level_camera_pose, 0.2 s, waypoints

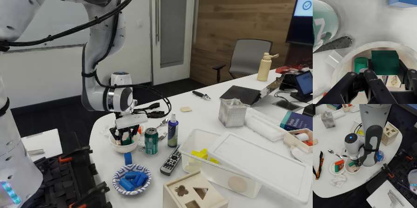R -150 575 767, 0 100 0, -90 0 -44, 40. Camera 628, 0 44 90, 100 1 0
R463644442500600500410500456040

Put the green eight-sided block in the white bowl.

R463644442500600500410500456054
